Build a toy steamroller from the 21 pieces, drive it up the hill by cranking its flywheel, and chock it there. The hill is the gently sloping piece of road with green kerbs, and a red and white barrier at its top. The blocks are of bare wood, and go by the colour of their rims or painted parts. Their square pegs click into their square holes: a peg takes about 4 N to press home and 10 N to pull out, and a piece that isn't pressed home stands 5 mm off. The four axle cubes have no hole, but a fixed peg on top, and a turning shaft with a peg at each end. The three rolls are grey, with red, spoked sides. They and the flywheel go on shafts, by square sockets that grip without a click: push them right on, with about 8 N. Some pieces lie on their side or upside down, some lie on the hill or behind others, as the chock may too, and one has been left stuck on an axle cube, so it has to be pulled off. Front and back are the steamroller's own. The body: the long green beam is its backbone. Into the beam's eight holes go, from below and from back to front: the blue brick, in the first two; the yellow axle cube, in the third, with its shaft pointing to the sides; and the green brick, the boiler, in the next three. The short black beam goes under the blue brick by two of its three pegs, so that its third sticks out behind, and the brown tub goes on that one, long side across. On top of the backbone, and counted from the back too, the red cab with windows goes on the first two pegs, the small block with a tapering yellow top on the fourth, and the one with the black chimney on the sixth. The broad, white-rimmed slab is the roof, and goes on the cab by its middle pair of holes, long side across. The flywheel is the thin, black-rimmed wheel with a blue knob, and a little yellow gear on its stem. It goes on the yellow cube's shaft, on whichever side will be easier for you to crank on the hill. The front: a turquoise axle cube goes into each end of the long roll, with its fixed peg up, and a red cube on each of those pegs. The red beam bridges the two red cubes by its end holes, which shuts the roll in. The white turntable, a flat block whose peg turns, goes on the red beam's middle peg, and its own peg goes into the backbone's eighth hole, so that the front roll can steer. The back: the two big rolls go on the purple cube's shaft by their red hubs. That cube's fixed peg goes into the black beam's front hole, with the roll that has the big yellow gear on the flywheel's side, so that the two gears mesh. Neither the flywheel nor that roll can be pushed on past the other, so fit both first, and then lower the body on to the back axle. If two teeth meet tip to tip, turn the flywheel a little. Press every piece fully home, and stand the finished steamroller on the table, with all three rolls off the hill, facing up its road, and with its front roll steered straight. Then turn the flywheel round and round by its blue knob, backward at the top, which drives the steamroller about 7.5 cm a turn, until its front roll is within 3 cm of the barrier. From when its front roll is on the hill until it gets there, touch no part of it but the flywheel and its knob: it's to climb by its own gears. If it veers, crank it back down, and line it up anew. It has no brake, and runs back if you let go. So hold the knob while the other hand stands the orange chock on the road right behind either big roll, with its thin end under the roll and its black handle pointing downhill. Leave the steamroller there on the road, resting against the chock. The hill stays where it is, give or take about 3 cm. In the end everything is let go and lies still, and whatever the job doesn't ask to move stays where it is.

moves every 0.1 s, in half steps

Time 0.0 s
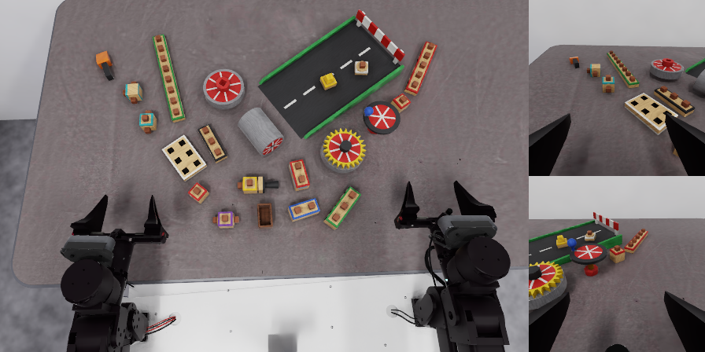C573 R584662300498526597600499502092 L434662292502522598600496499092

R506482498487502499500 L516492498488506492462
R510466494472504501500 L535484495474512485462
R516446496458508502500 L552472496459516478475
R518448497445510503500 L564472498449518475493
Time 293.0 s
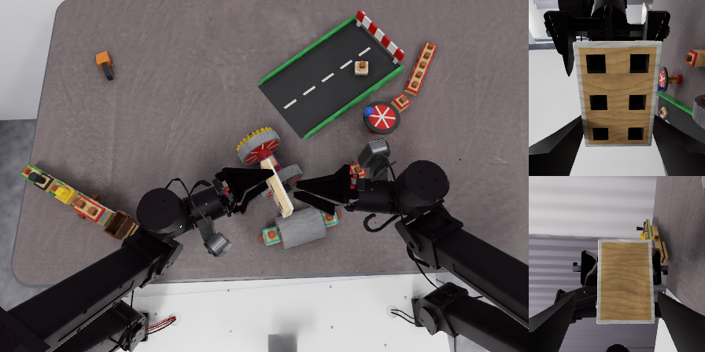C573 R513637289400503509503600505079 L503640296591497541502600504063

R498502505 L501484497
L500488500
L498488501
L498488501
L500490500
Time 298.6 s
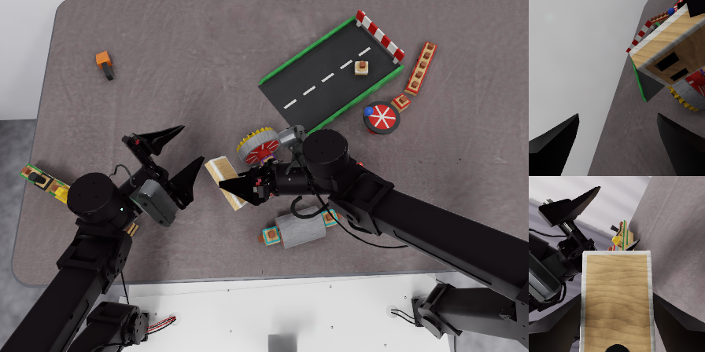C573 R483643295404527505527586544063 L467641312561516577533584457076

R446548485546474464490 L421512523461458477500
R450548479546472464490 L419510518462458475500
R455550475546468464490 L418510512463456474500
R460550471545464467490 L418510505465456473500
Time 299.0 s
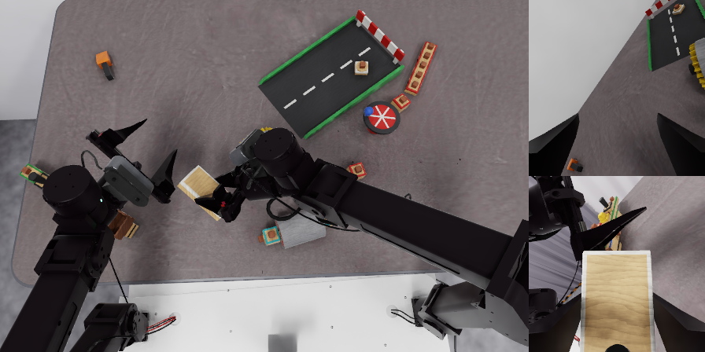C573 R471651291413549499532559574063 L450643316539529587560564452076

R468554468543462467490 L419510498468454474500
R470556464541460468490 L420508494470454473500
R474558463541458468490 L420508485472452473500
R479560459539456469490 L420506478472452473500
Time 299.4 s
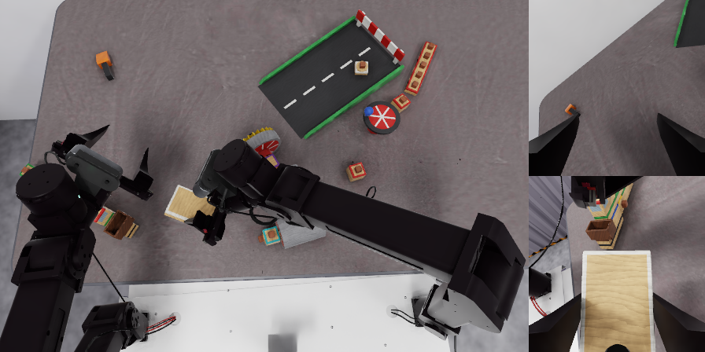C573 R464660284424565493519532593063 L435644315517542589582543464076

R485560458536454470490 L423506471473452472500
R487560458534452471490 L424506468476450473500
R492560458532450472490 L430506460479450474500
R495562457533450474490 L430504455481448473500
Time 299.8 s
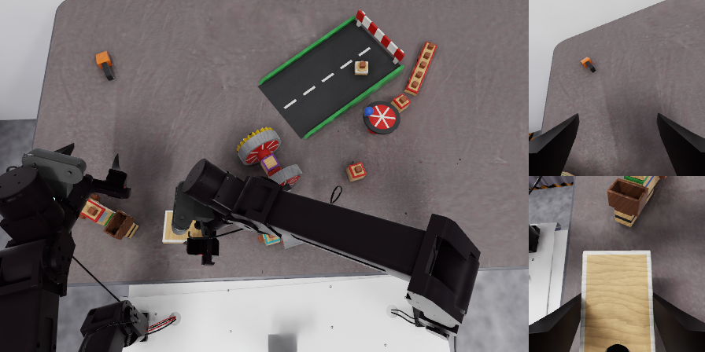C573 R461670277439578488493509599063 L421645308496554584596524488076

R501568461527456476490 L434502449482448473500
R503570464520462481490 L439502445483448474500
R504568479510476487490 L445500438486446476500
R506560493503490492490 L448500435487446477500
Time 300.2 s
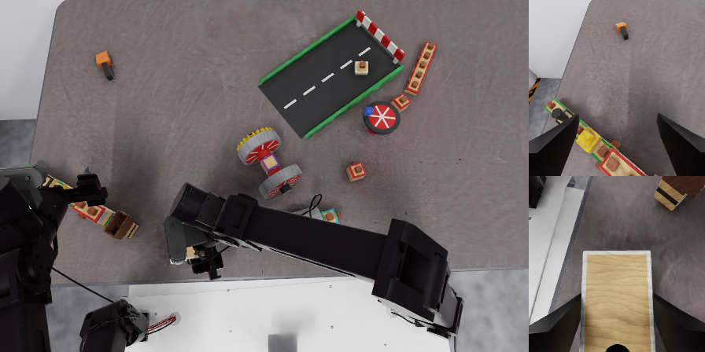C573 R461682270450585487473499596063 L409645297478565573597509521076

R503542501 L455500436487450479500
R500528500 L462500438490454480500
R500518500 L473498450492464486500
R501518497 L482496462496472491500
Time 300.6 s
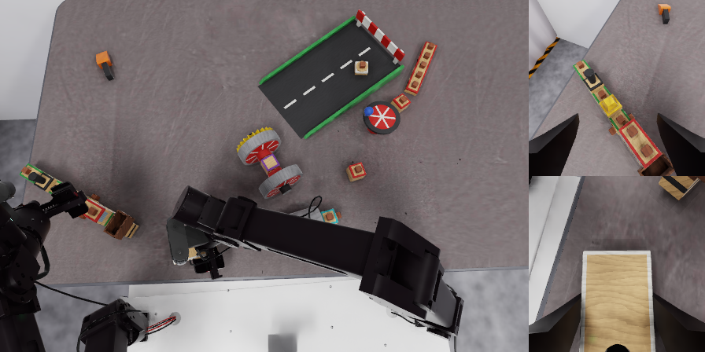C573 R460686271450586487473499596063 L403645287468573561589501546076

R503516497 L492496480498486496500
R504514498 L495496493
R504510498 L498496501
R504510498 L499494503
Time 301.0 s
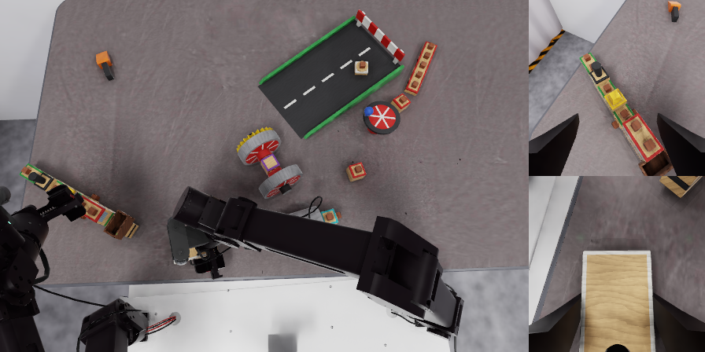C573 R460687271450586487473499596063 L403645285466574558586500550076

R503510497 L499494503
R503508497 L496494502
R503506497 L498496501
R503502497
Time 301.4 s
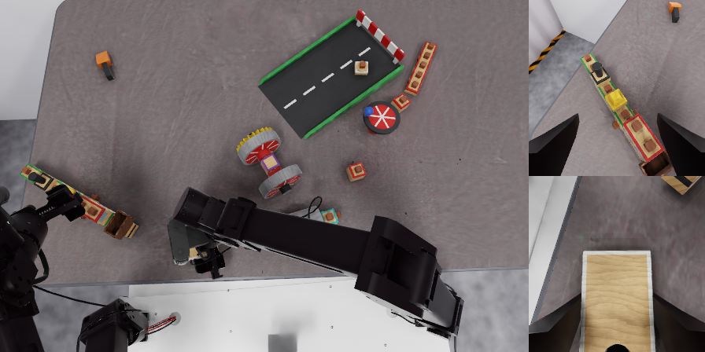C573 R461688271451586487473499596063 L402645285466574558586500551076

R503502497
hold
hold
hold
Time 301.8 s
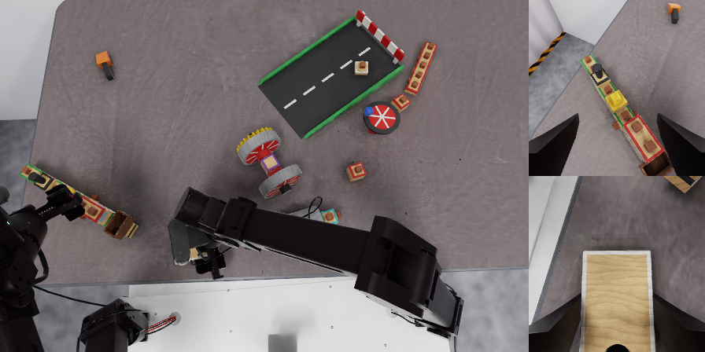C573 R461688271451586486473500596063 L402644285466573559586500550076

hold
hold
R500500500500500500514
R500500500500500500514
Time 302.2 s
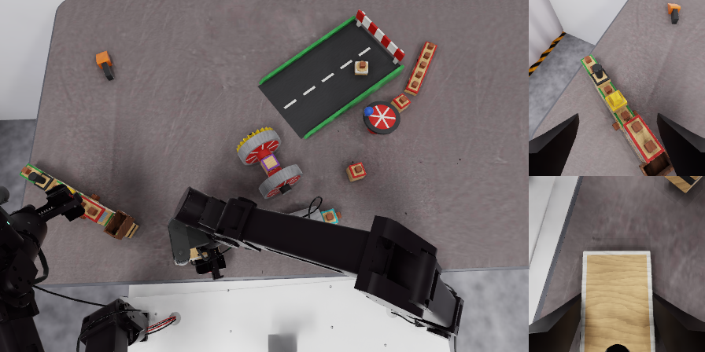C573 R461688270451586486472500596069 L402644285466573559586500550076

R498500501501500502512
hold
hold
hold
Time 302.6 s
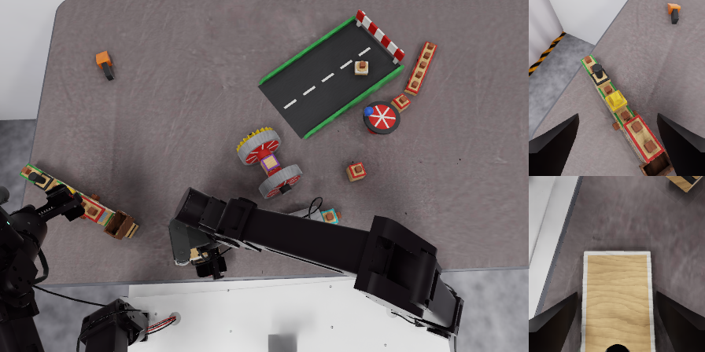C573 R461688270451586486472500596076 L402644285466573559586500550076

hold
hold
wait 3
R512468504 L503508503492494486478
R523438508 L506518509482486471478
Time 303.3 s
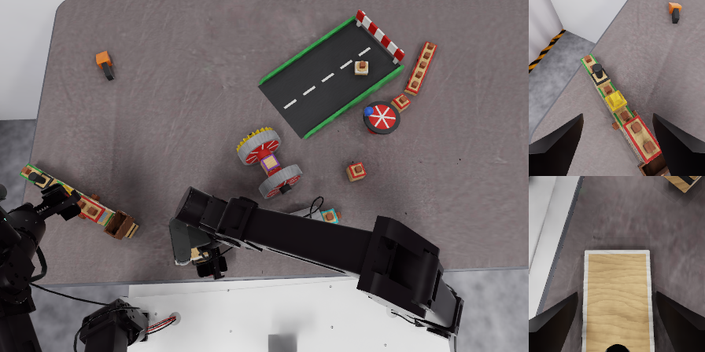C573 R462685271451586486473500596076 L402644286467576556585498552062

R532420541498510496516 L512532508469478454487
R537420571499520492516 L519538505461472447500
R548440593497528486509 L524540501457466446500
R554452595496530484500 L525538498453462448500
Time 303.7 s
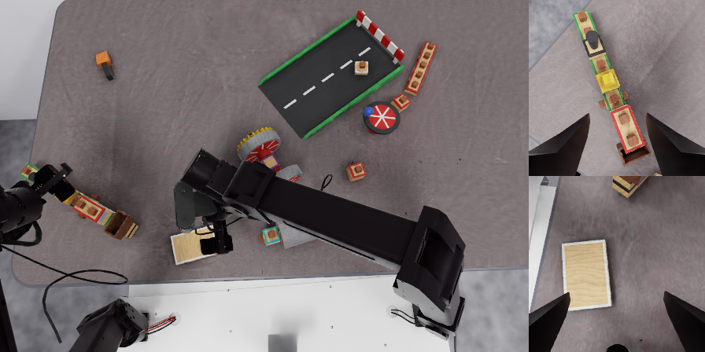C573 R468671285451587492485501599091 L404650289486594532572488568054

R557460593495532483500 L524538497451458453500
R561464592495534483500 L526540496448458456500
R568472587494536481500 L525548492452464466500
R573472585494536481500 L522556491456468472500
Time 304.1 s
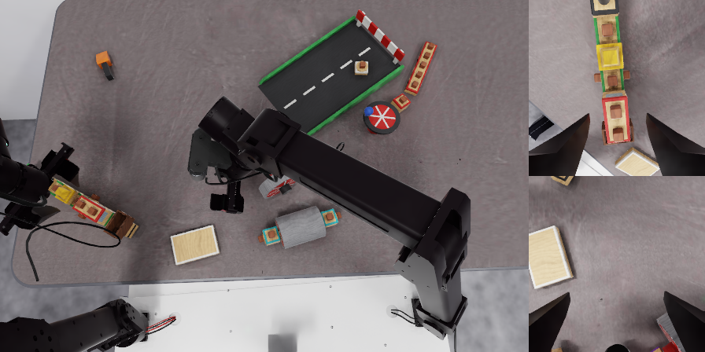C573 R478662304457591500507503600091 L407658290506600502552496585054

R580474580492534481500 L517556489474480485500
R585476576492534481500 L513554488489490494500
R591480569492536481500 L507532491495496498500
R595484563491536484500 L504514494
